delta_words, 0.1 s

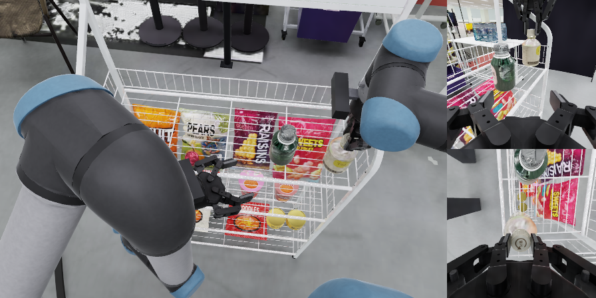R 280 646 374, 0 100 0, 14 0 99, 30. L 39 723 307, 89 26 38, 39 -1 -92, 85. Camera 1071, -1 88 47, 100 1 0

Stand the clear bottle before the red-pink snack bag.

R left 15 down 1 near 18 tipaway 0 close 30 L right 21 down 3 near 9 ccw 1 open 1
